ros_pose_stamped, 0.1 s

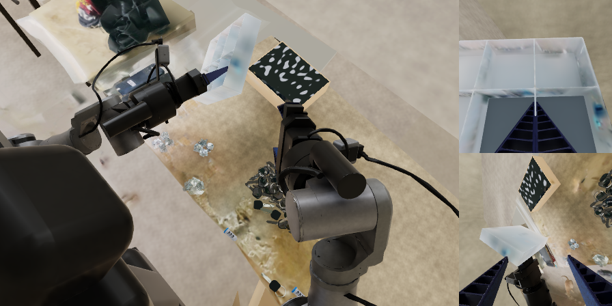R 448 -46 292, 43 58 -69, -50 -48 -72, 86. L 498 171 210, 99 -9 -10, 4 -51 86, 2. Camera 173 -202 958, 24 26 -94, 74 -67 0
right_pose: {position: {x: 0.4483, y: -0.0458, z: 0.2923}, orientation: {x: -0.855, y: 0.338, z: -0.098, w: 0.380}}
right_gripper: {position: 0.0865}
left_pose: {position: {x: 0.4983, y: 0.1708, z: 0.2100}, orientation: {x: 0.659, y: 0.341, z: 0.565, w: 0.361}}
left_gripper: {position: 0.0019}

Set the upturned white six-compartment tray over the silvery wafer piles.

right_pose: {position: {x: 0.4474, y: -0.0438, z: 0.2926}, orientation: {x: -0.855, y: 0.338, z: -0.096, w: 0.381}}
right_gripper: {position: 0.0855}
left_pose: {position: {x: 0.4986, y: 0.1744, z: 0.2075}, orientation: {x: 0.561, y: 0.489, z: 0.468, w: 0.477}}
left_gripper: {position: 0.0000}
